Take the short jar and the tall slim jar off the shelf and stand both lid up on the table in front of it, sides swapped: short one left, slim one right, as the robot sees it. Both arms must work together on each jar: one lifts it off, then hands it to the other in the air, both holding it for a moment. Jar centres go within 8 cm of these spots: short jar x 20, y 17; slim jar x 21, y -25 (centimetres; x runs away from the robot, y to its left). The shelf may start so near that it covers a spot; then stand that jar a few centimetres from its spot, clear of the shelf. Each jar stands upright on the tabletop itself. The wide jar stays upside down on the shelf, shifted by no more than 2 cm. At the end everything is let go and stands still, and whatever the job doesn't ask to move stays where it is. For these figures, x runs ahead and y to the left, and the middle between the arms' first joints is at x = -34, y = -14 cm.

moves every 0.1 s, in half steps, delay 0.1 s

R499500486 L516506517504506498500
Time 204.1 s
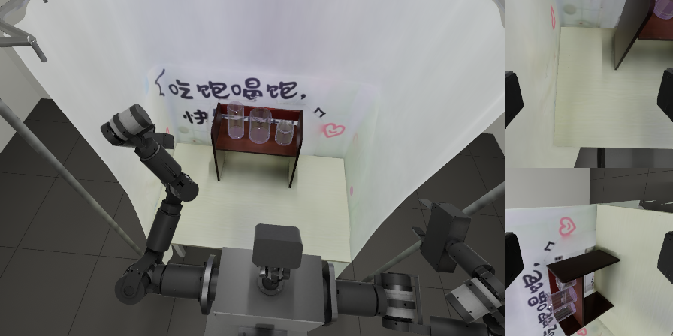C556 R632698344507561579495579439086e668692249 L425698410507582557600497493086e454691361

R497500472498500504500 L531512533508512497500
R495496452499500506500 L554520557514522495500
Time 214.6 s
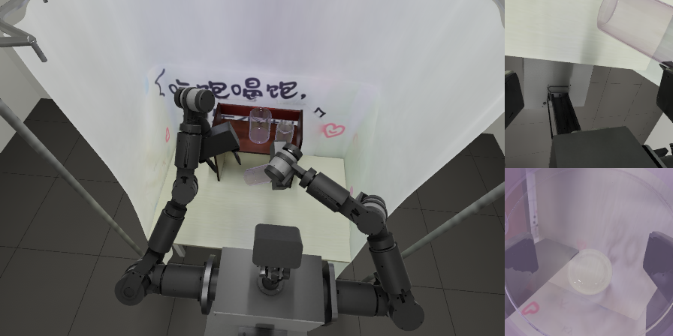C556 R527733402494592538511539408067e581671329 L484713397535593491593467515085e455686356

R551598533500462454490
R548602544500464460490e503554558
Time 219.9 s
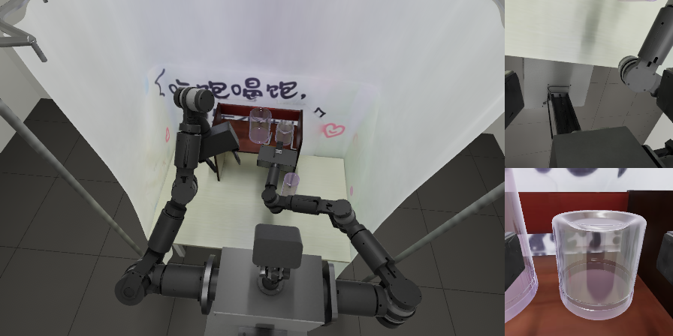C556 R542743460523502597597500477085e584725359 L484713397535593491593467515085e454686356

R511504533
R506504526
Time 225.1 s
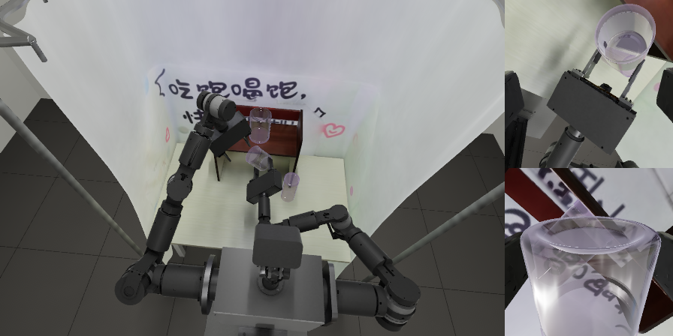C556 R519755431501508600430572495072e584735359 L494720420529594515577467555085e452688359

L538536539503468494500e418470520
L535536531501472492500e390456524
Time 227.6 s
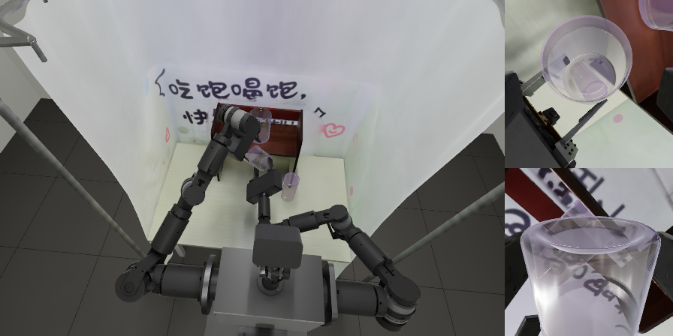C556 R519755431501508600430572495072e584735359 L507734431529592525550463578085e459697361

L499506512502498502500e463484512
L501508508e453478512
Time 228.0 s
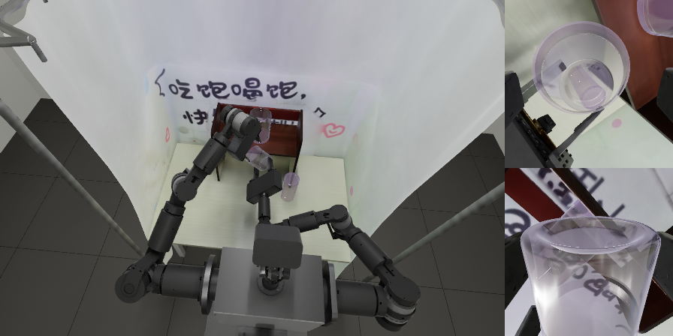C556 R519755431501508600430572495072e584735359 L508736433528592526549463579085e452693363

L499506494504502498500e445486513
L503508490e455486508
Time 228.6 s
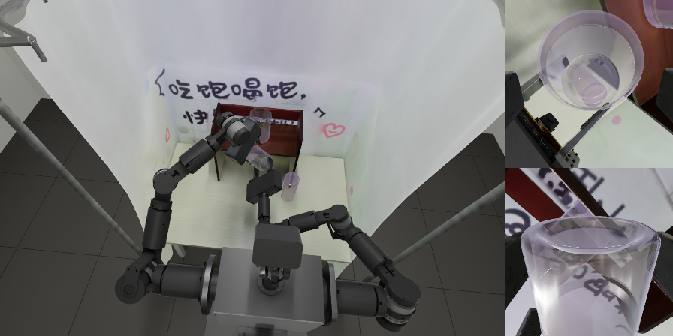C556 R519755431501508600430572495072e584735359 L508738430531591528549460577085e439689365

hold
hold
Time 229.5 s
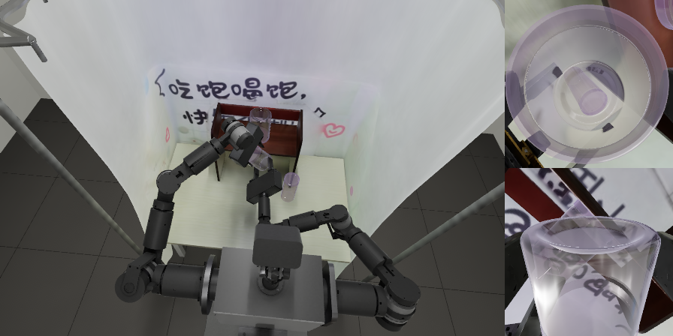C556 R519755431501508600430572495072e584735359 L511747434531591528549460577085e440693368

L504514504500498500484
L500504500500498500484
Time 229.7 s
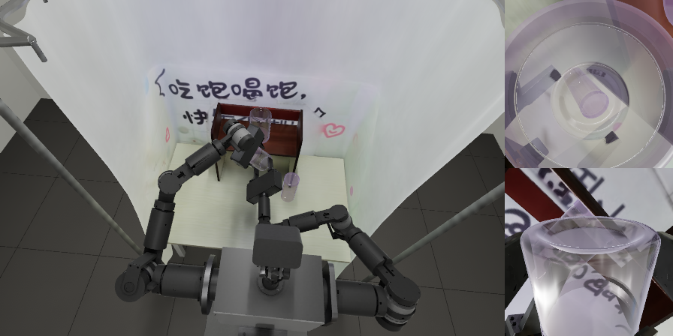C556 R519755432501508600430572495072e584735359 L512749434531591528549460577083e441694368

L498500500500500500490
L500500500500502500490
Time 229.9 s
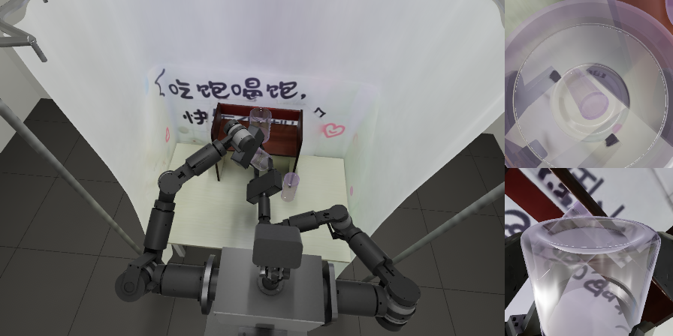C556 R519756432502509600430572495072e584735359 L512750434531591528549460578080e441695368

L500500500500500500490
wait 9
R500500500500500500514
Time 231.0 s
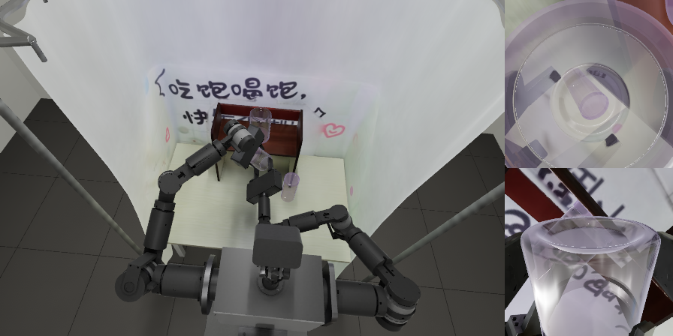C556 R519756432502509600430572495072e584735359 L512750434531591528548460578080e441695368

R500500500500500500514
hold
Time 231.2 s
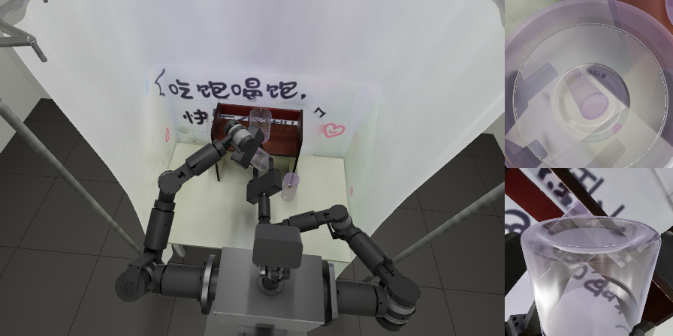C556 R519756432501508600430572495083e584735359 L512750434531591528549460578080e441695368

hold
hold
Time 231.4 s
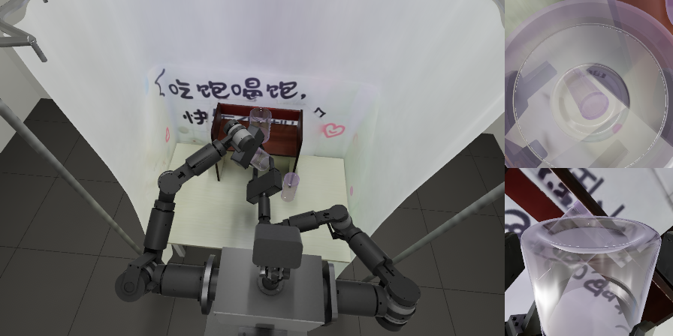C556 R519756432501508600430572495085e584735359 L512750434531591528549460578080e441695368

hold
R502500476
R499498452
R511520445488504501500
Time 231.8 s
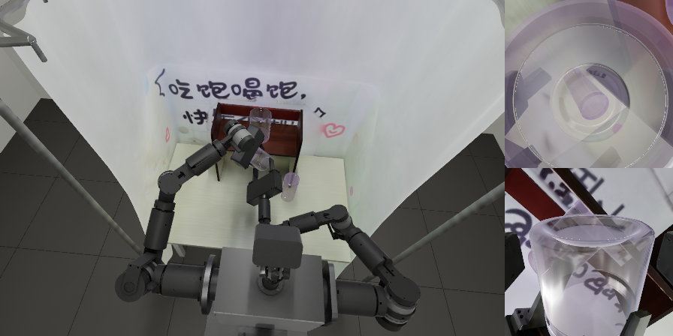C556 R519755428501508600430572495085e584735359 L512750434531591528549460578080e441695368

R523544442476510502500e498518498
R523548468476510504500e500516498 L486516499501500508490
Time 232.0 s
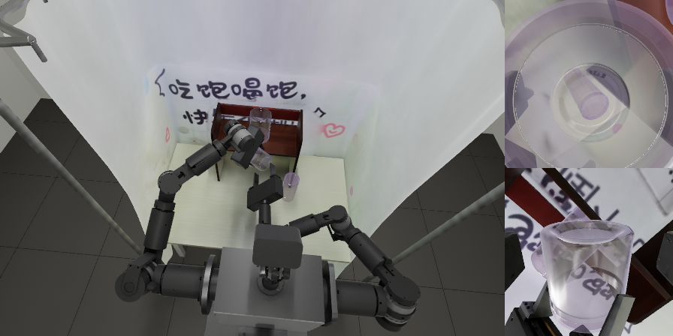C556 R521758422503514599430571493085e584736359 L512750434531591528549460578080e441695368

R522546494478510504500e500498500 L470532499502500516490
R512524501488506501500 L446554499502500526490
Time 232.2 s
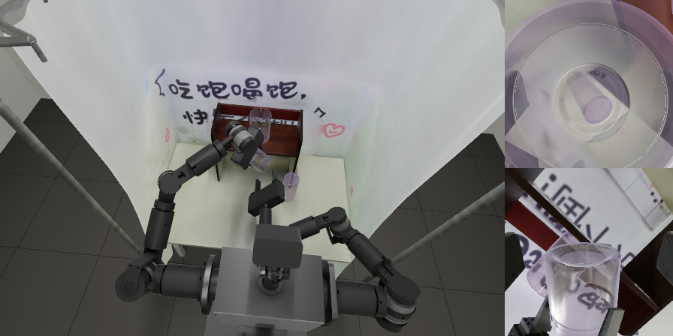C556 R523764419507523597429569489085e583738359 L510752434527592528550461577080e441695368

R502506500 L428572499505500536490
L419580498506500540490
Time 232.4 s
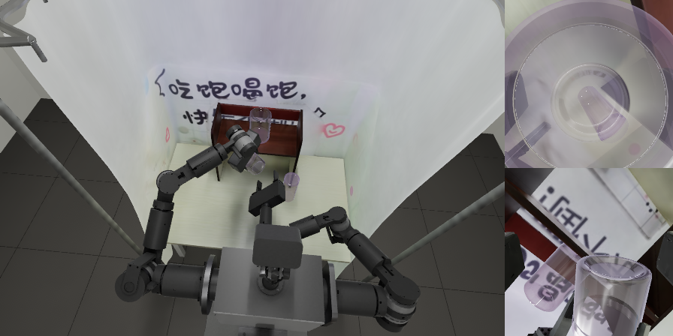C556 R524765419508526596428568488085e584738359 L503759434516594530555466577080e440695369

Re498482502 L415584498504500540490
Re498480502 L414584502504500538490
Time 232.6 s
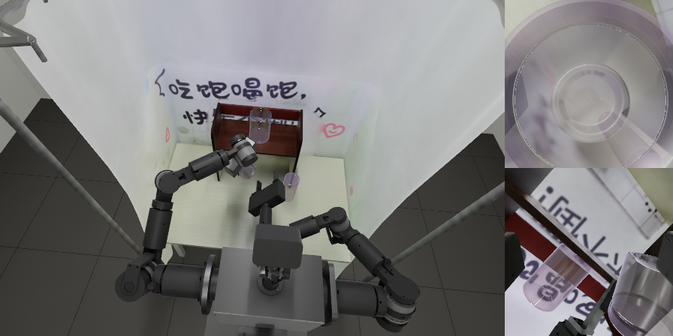C556 R524765419508526596428568487085e584738359 L494768434502595531559474576080e440695369

Re498480502 L414584502505500536490
Re498480502 L414586506505500532490
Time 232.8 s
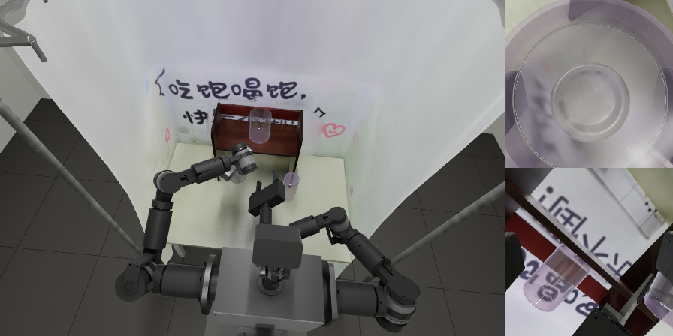C556 R524765419508526596428568487085e584738359 L485777434488594533562481576080e440697370

Re498480502 L415586510503500530490
Re498480502 L415584512503500530490
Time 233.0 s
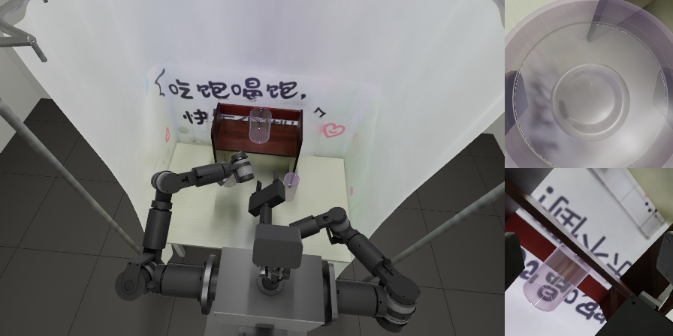C556 R524765419508526596428568487085e584738359 L475787435477591535564488576080e440700371

Re498480502 L417584512505500528490
Re498480502 L423580513504500522490
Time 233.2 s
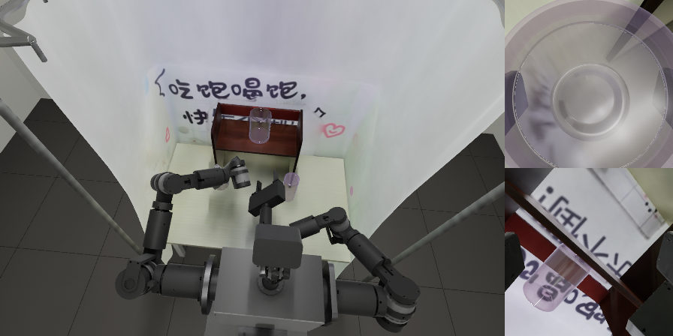C556 R524765419508526596428568487085e584738359 L466796436467587536565494576080e440704373

Re498480502 L431576515502500520490
Re498480502 L453562514501500512490
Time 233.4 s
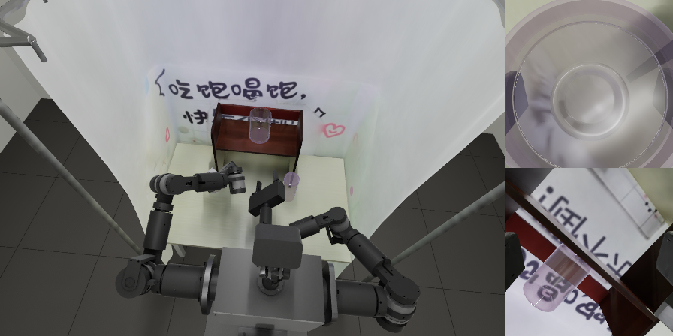C556 R524765419508526596428568487085e584738359 L457805438460584537565498576080e441708375

Re498480502 L471550517
Re498480502 L485536511
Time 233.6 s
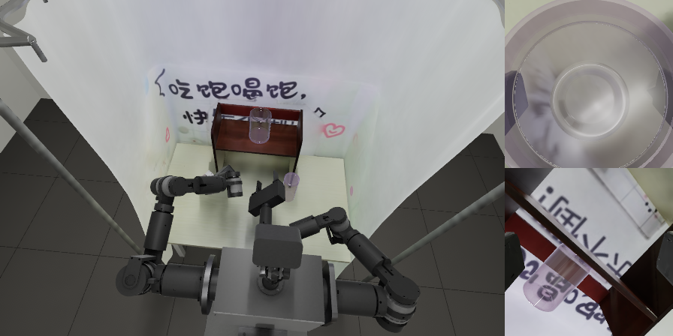C556 R524765419508526596428568487085e584738359 L453811439457582537565500576080e441713376

Re498480502 L494526503
Re498484502 L500512500
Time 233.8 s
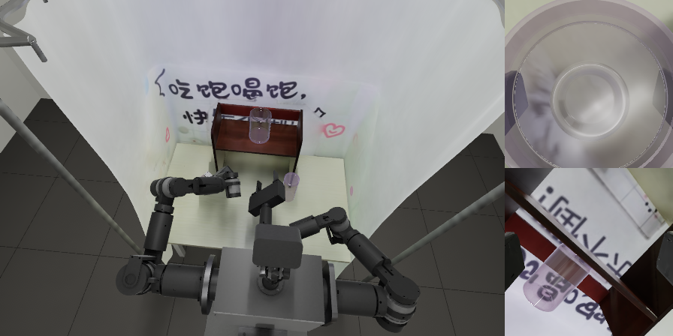C556 R524765419508526596428568487085e584738359 L452815440457582537565500576080e441715376

Re498488502
Re498490500 L500500500500500500514
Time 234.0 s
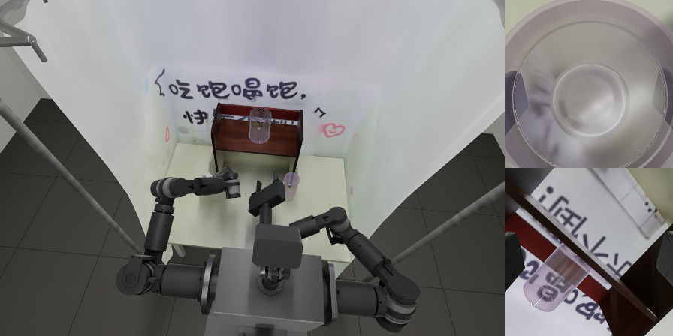C556 R524765419508526596428568487085e584738359 L452816440457582537565500576080e441716376

Re500492500 L500500502500500500506
Re500492500
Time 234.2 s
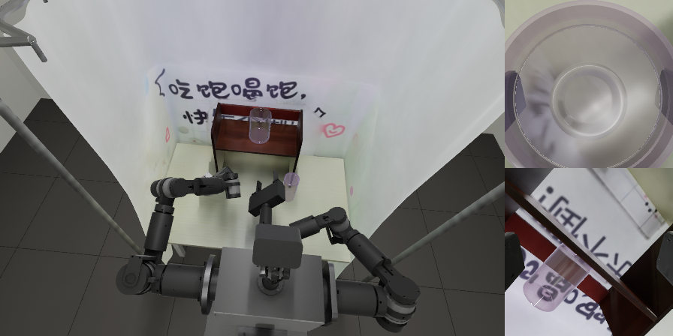C556 R524765419508526596428568487085e584738359 L452816440457582537565500576084e441716376

hold
hold
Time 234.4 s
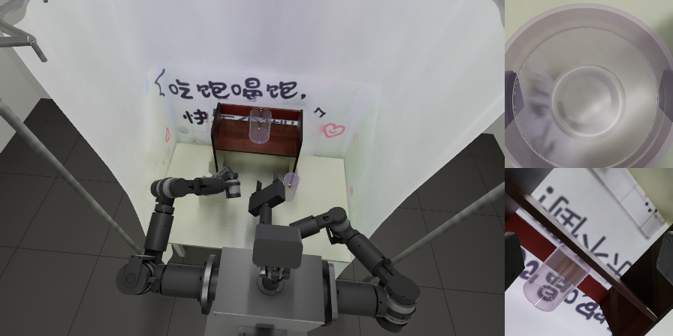C556 R524765419508526596428568487085e584738359 L452816441457582537565500576086e441716376

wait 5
L507484493
L515470487
L524452480
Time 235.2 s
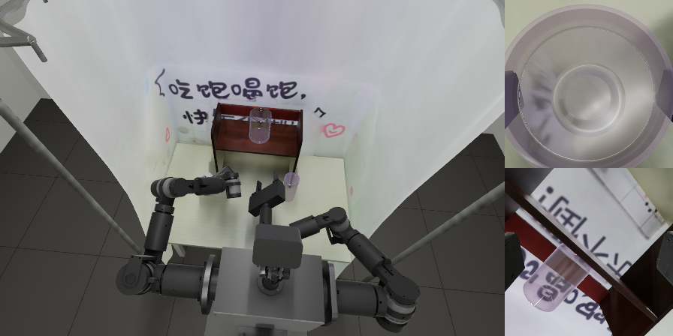C556 R524765419508526596428568487085e584738359 L453814440457582537565500576086e441714376

L532440473
L534436473
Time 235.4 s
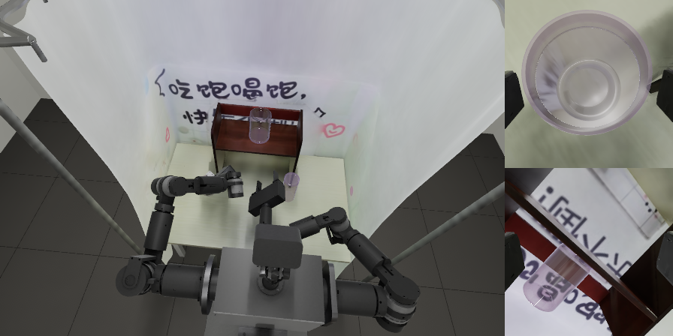C556 R524765419508526596428568487085e584738359 L456808437457582537565500576086e442711375

L534438473
L524452482
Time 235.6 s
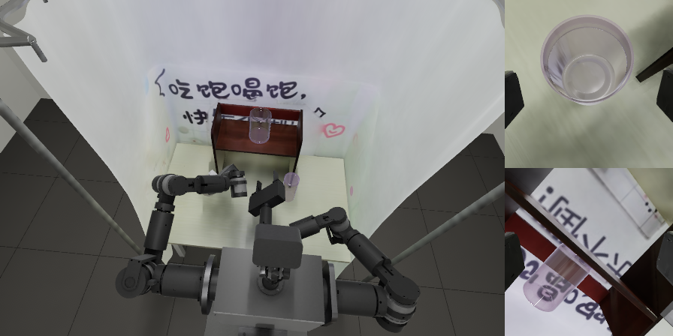C556 R524765419508526596428568487085e584738359 L459801434457582537565500576086e443706373

L517466488
L509482493
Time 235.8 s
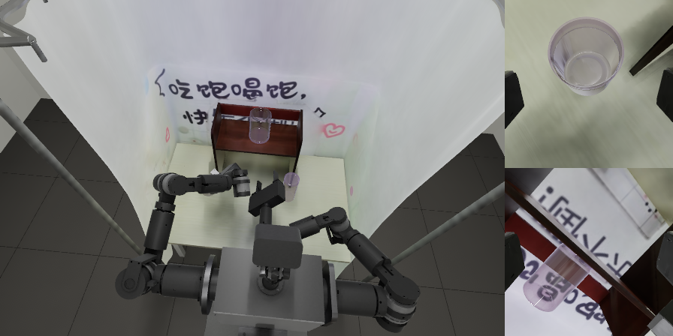C556 R524765419508526596428568487085e584738359 L462797432457582537565500576086e444704372

L502496498e494504503
Le494508505
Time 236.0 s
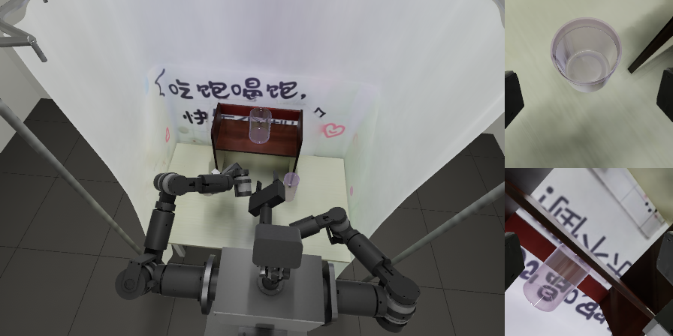C556 R524765419508526596428568487085e584738359 L463795431457582537565500576086e444703372

hold
hold
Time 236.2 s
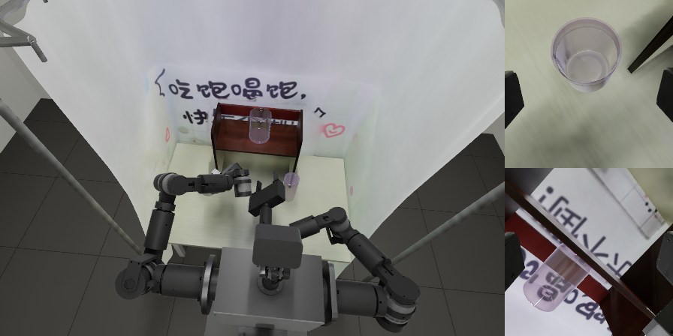C556 R524765419508526596428568487085e584738359 L463795431457582537566500576086e443703372

hold
hold
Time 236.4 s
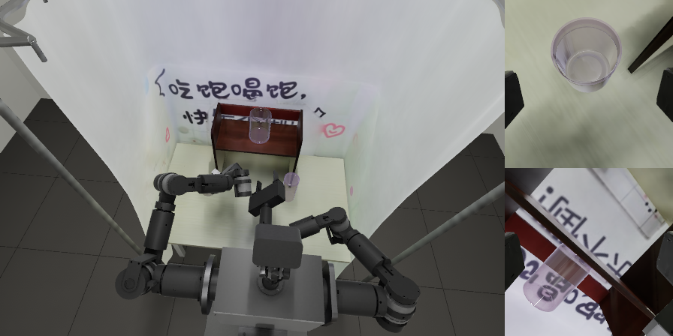C556 R524765419508526596428568487085e584738359 L463795431457582537565500576086e443703372

hold
hold
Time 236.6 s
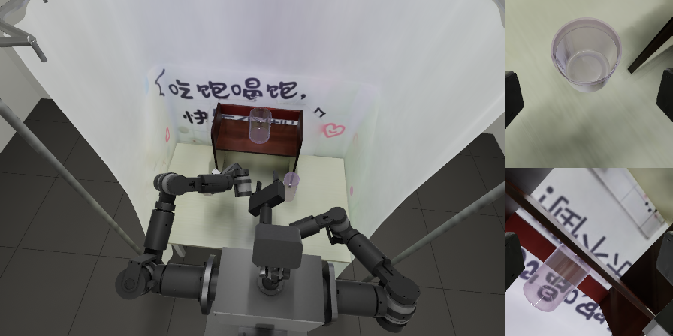C556 R524765419508526596428568487085e584738359 L463795431457582537565500576086e443703372

hold
hold
